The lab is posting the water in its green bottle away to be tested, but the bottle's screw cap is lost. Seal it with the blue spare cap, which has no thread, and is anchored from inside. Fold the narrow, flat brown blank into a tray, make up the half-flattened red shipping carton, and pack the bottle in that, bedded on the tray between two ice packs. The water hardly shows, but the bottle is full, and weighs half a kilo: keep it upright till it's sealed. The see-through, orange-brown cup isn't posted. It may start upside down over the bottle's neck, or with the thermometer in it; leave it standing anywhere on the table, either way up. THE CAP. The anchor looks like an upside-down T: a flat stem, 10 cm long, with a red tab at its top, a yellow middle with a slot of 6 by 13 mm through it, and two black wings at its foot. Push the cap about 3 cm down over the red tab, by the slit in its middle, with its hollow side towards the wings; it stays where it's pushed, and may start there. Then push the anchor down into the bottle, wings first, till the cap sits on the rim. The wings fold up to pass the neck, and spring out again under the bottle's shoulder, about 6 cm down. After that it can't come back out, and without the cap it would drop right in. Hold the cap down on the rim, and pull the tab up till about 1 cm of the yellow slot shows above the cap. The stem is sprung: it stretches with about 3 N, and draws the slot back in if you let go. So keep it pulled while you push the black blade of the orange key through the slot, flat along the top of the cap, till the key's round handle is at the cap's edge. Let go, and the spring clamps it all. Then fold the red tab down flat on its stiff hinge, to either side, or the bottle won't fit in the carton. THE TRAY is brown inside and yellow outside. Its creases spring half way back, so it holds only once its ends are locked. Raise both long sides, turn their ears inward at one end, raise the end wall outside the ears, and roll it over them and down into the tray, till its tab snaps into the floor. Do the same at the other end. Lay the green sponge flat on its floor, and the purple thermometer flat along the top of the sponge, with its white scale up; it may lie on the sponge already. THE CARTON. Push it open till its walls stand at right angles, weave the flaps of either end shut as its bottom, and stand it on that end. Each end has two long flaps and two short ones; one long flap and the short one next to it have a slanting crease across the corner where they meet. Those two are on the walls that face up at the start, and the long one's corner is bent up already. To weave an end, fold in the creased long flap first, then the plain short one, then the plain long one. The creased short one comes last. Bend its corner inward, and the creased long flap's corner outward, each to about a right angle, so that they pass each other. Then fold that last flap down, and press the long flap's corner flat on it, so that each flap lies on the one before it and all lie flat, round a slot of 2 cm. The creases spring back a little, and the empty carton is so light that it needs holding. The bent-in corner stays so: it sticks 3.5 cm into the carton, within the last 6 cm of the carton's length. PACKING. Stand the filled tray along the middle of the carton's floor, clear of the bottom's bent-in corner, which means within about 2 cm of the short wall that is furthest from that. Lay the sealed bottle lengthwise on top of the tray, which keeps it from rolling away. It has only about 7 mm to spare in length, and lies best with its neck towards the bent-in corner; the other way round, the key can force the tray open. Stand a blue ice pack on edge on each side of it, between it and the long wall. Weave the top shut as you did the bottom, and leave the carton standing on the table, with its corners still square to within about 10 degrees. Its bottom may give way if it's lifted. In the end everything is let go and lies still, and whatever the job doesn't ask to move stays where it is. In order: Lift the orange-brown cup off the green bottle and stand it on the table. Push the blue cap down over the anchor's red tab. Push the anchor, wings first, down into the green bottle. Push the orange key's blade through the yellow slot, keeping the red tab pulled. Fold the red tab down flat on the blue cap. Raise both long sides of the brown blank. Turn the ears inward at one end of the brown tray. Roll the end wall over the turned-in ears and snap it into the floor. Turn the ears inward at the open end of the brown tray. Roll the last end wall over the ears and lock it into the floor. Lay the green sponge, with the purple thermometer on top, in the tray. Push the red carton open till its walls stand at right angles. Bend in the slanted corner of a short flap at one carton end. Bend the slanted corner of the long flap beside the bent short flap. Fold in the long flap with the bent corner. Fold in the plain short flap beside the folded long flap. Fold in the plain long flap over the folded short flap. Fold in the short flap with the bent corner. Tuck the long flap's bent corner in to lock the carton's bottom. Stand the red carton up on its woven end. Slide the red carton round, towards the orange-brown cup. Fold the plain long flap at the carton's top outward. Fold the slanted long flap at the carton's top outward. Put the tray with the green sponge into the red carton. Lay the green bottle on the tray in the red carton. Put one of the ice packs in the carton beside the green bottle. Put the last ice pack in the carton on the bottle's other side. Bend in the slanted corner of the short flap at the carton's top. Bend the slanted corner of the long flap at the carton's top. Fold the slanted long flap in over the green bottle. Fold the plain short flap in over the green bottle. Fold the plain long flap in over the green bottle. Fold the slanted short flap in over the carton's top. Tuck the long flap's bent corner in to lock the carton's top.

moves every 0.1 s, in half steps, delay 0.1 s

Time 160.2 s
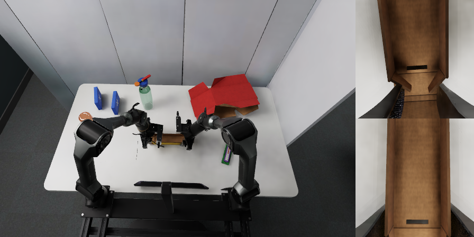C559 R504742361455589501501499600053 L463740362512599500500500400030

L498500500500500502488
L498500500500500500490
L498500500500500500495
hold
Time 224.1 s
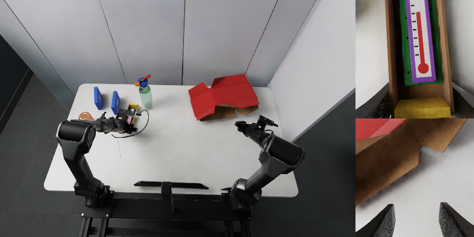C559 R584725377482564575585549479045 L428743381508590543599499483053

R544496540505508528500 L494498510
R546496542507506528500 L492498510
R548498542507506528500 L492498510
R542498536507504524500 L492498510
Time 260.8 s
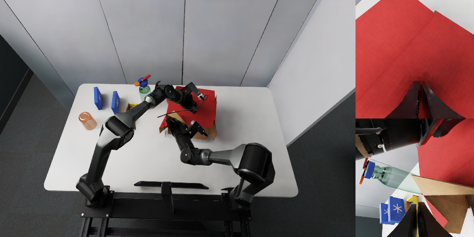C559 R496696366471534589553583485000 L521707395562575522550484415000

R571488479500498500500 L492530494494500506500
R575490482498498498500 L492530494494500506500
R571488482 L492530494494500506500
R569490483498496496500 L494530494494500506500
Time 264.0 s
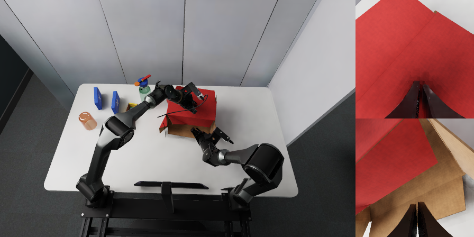C559 R529721362493563577572557461000 L521707395562575522550484415000

R486496497500492502500 L492530494494500506500
R486496497500492502500 L492530494494500506500
R486496497500492502500 L494530494494500506500
R484496497500492502500 L494530494494500506500
R486496497500494502500 L494530494494500504500
R490498498 L494528496494500504500
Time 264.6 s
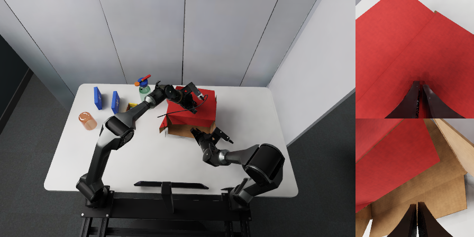C559 R528721362491563577573557462000 L521707395562575522550484415000

R492498498 L494530496496500504500
R492498498 L494530494494500506500
R492498498 L494530494494500506500
R494498498 L492530494494500506500
R494498498 L492530494494500504500
R494500498 L494530494494500504500
R494500498 L492530494494500506500
R494500498 L494530492494500506500
R494500498 L494530492494500506500
R494500498 L492530494494500506500
R505504476488490503500 L496518496496500502500
R516508451478484503500 L500504500498500500500
R542520448478488497500 L500506500
R564530459482498491500 L498508498
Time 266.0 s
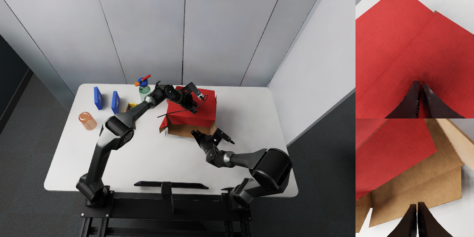C559 R529721357485567573574556463000 L521707395562575522550484415000

R577534468485508489500 L498508498
R555524481492508492500 L498508498
R553522485493494486500 L498508498
R557522485495480478500 L498508498
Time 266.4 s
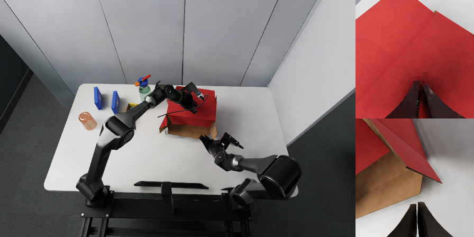C559 R539726352490573567576549458000 L521707395562575522550484415000

R557522483495468470500 L500508498
R553522483494464466500 L500508498
R547518512495470470500 L500506498
R544516538493478474500 L498508498
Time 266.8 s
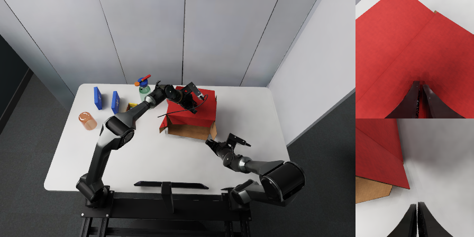C559 R549730350492577564588535468000 L522707395562575522550484415000

R515508561495488488500 L498508500
R488502573500494502500 L498508500
R461498556500490508500 L500508498
R444500537500486510500 L500508498
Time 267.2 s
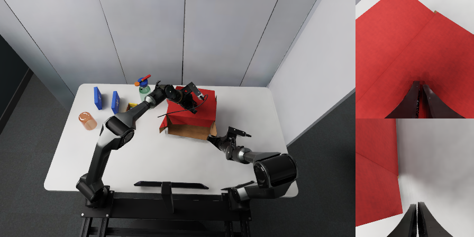C559 R551731358491578562592529476000 L522707395562575522550484415000

R433500521506480500500 L500508498
R429500514512478491500 L498506498
R433494529519482485500 L498506498
R440492545523486485500 L498508498
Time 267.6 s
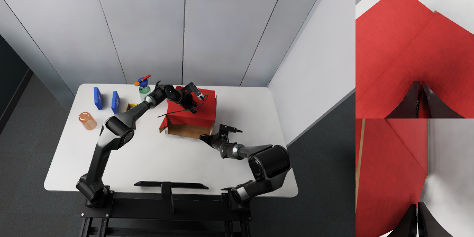C559 R540731360484577562595529488000 L522707395562575522550484415000

R453490556529498487500 L498508498
R465488562533506488500 L498508498
R479488561540516490500 L500508498
R487486559545520488500 L500508498
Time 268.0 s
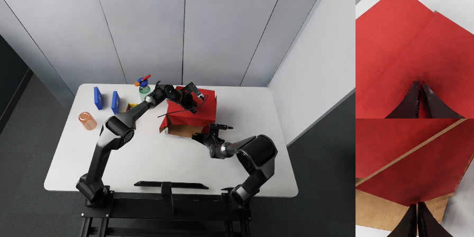C559 R533732367488569571597523494000 L522707395562575522550484415000

R489486515531510484500 L498506498
R489484471517500483500 L498506498
R491490438503492480500 L498506498
R482508429497490476500 L500506498
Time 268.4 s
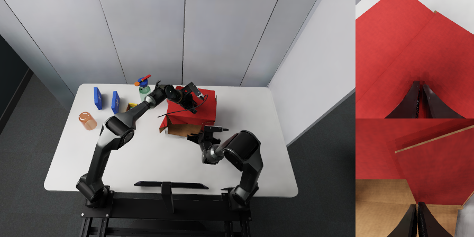C559 R529731367495559580599515495000 L522707395562575522550484415000

R473518433495488476500 L500506498
R469520447495490478500 L498506498
R463536476495492480500 L498506500
R452546502497496484500 L498506500
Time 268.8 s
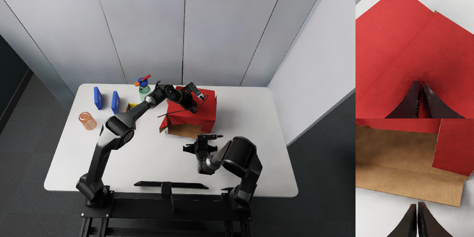C559 R524734356495563578600504503000 L522707395562575522550484415000

R449546515500496490500 L498506500
R470528538502508498500 L500506500
R491512559504518504500 L500506498
R505486568508522510500 L500506498
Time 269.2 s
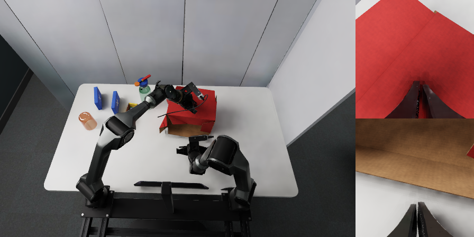C559 R516740358497564577600500504000 L522707395562575522550484415000

R513470565511522511500 L500506500
R515462561511522513500 L498506500
R515456561513520515500 L498506500
R513458561513520513500 L498506500
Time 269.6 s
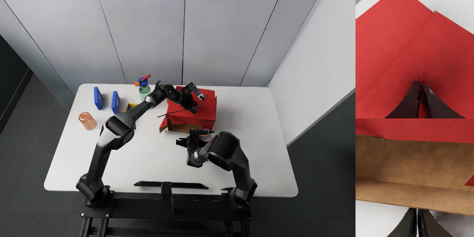C559 R517737367501561579600506494000 L522707395562575522550484415000

R513464561513520511500 L500506500
R507472530510510506500 L500506498
R502478500506500502500 L500506498
R499482484504494498500 L498506498
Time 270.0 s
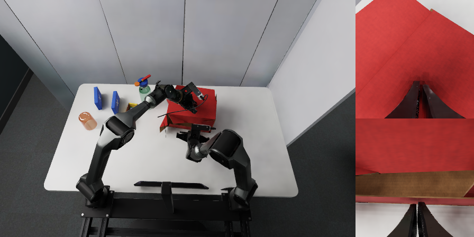C559 R518734372503560580599511488000 L522707395562575522550484415000

R499486478504494498500 L498506498
R497492476502494496500 L498506498
R499494480502494496500 L498506498
R499492484502496498500 L498506498
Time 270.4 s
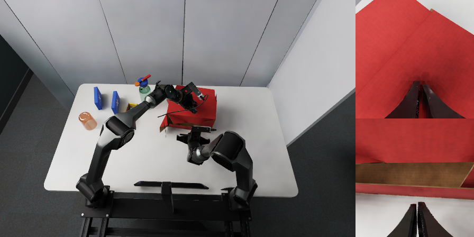C559 R518733369500560580599510492000 L522707395562575522550484415000

R501494486502496498500 L498506498
R501494486 L498506498
R501494486502496498500 L498506498
R500492492 L498506498
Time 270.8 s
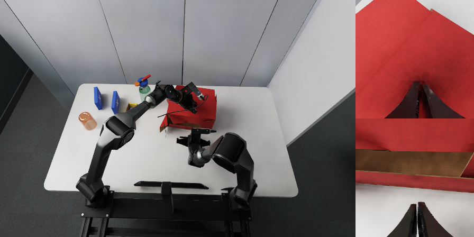C559 R518733366499560580600508495000 L522707395562575522550484415000

R502492498 L498506498
R502494502 L498506498
R502494502 L498506498
R502494504 L498506498
R502494504 L498506498
R502494504 L500506498
R502494504 L500506498
R502494504 L498506498
R502494504 L498506500
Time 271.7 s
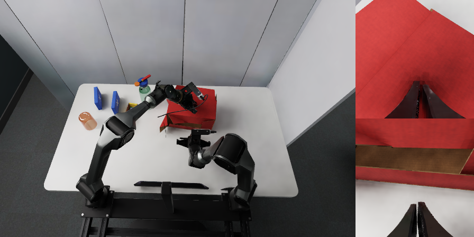C559 R517733365498560580600508496000 L522707395562575522550484415000

R500496502 L498506500
L500506498
L500506498
L500506498
R470498497502496502500 L498506500
R440500495502490504500 L498506500
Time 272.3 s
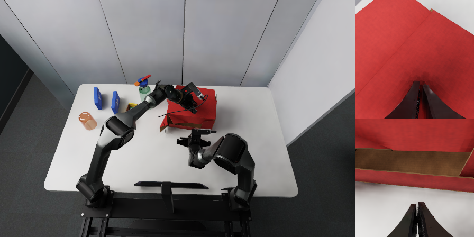C559 R517732365498559581600508497000 L522707395562575522550484415000

R416500496504486506500 L498506498
R436504497502488502500 L498506498
R438506497502490502500 L498506500
R430506495502488504500 L498506498
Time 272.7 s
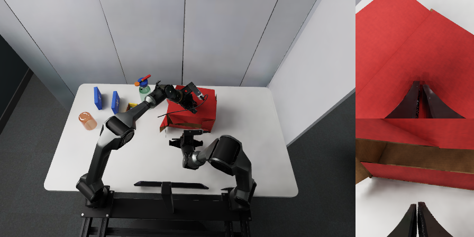C559 R506731364490557581599512504000 L522707395562575522550484415000

R416508494504486504500 L500506498
R436506495502490504500 L500506498
R434506495504486494500 L498506498
R426506496507482486500 L498506500
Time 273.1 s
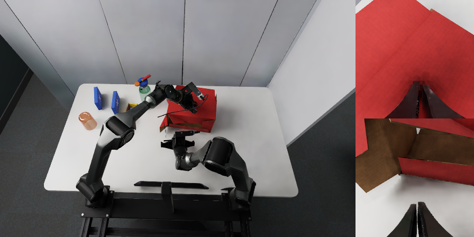C559 R494732363483555582598514511000 L522707395562575522550484415000

R428506496507480482500 L498506498
R428506494509478476500 L500506498
R428506496511476469500 L500506498
R422508494512472463500 L498506498
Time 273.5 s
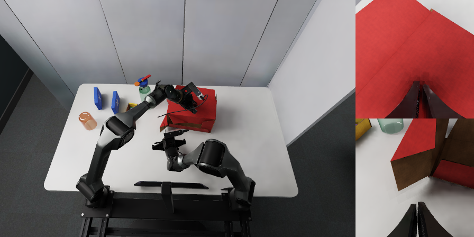C559 R482732363478553582597504524000 L522707395562575522550484415000

R418508494514472461500 L498506500
R425508518512478465500 L498506500
R434506541513486471500 L498506498
R458506540509494480500 L500506498
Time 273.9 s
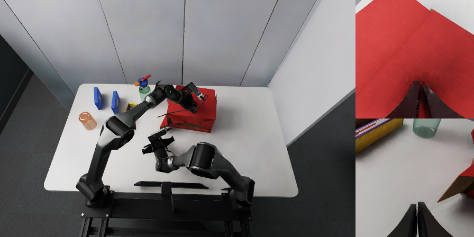C559 R468732363475551583591483538000 L522707395562575522550484415000

R495508554509502480500 L500506498
R521510569511510477500 L498506498
R535508564517508469500 L498506500
R536508548518504461500 L498506498
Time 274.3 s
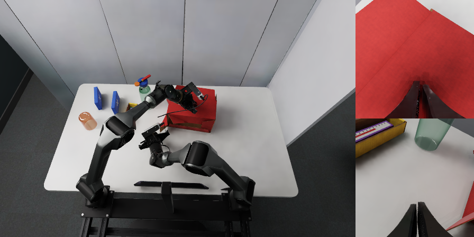C559 R466732371480548586588470537000 L522707395562575522550484415000

R534506532520500457500 L498506498
R531506525520498455500 L498506498
R541506512516498457500 L498506498
R550506502510496459500 L498506498
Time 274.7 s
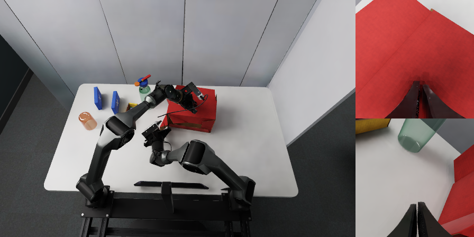C559 R471733376489541590578447534000 L522707395562575522550484415000

R564508495501502476500 L498506498
R570508489492508494500 L500504498
R556502493485514519500 L500506498
R542502500482518533500 L498504498
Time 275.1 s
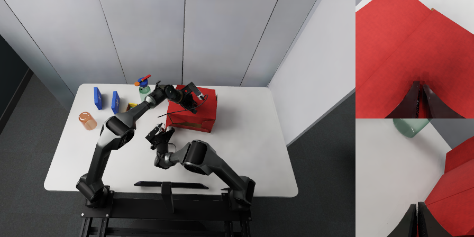C559 R479734373493542590570438534000 L522707395562575522550484415000

R532504502478520541500 L498504498
R530506503476520543500 L498504498
R540508508480514539500 L498506498
R551510514486510535500 L498504500
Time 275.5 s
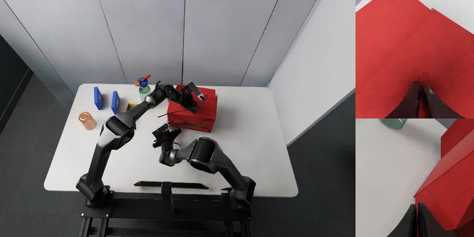C559 R484733373492550587584457532000 L522707395562575522550484415000

R551508528493506522500 L498504498
R544506538499506514500 L498504498
R538504544500510508500 L498506498
R539502552500514506500 L498506498
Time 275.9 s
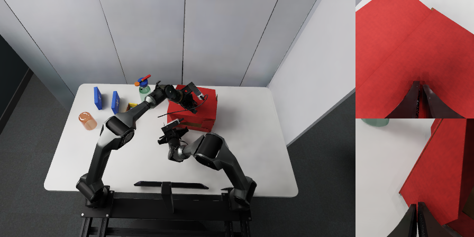C559 R491734377489551585590469531000 L522707395562575522550484415000

R532504540500514504500 L498504498
R525504529500512502500 L498506498
R517504519500508502500 L498504498
R515504515500508502500 L498504498
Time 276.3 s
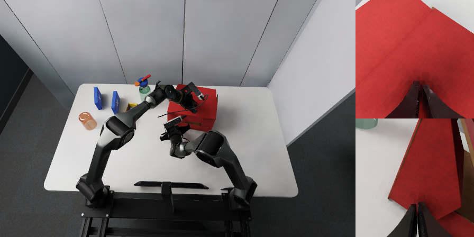C559 R493734380490551585591470528000 L522707395562575522550484415000

R512504491498502498500 L498506498
R509506472498496496500 L498506498
R506506460496492494500 L498504498
R500502468498494498500 L498504498
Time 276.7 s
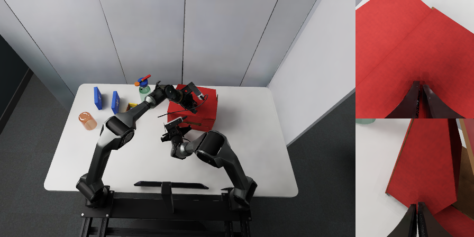C559 R495734378491552585590468529000 L522707395562575522550484415000

R493498472498494498500 L498504498
R493498474498494500500 L498504498
R493498472498494498500 L498504498
R495498476498494498500 L500504498
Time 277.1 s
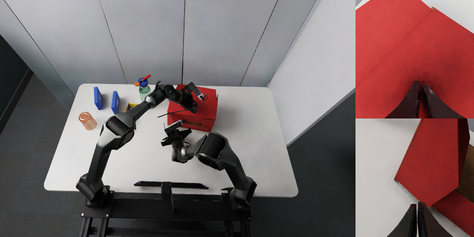C559 R494734373488553584589467533000 L522707395562575522550484415000

R495498478 L500504498
R497500480498496500500 L500504498
R497500480 L498504498
R499500482498496498500 L498504498
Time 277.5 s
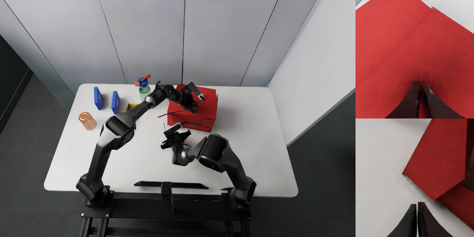C559 R493734370486554583587467536000 L522707395562575522550484415000

R499500488 L500504498
R500500494 L500504498
L500504498
L498504498
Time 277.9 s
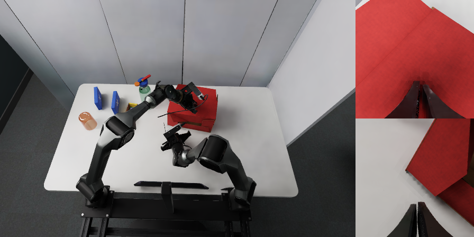C559 R493734368485554583586466538000 L522707395562575522550484415000

L498504498
L500504498
L500504498
L498504498
L498504498
L500504498
L500504498
L498504498
L498504498
hold
R502470496502500506500 L500500500
R504440494507500512500 L500496502502500500500
R506418492509498516500 L502492504
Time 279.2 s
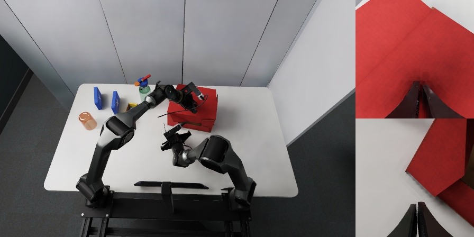C559 R493732368484554583587468538000 L522707395562575522550484415000

R506444496507498512500 L502494504
R506444496507500512500 L502494504
R506436494507500514500 L502494502
R506418494509498520500 L502492504
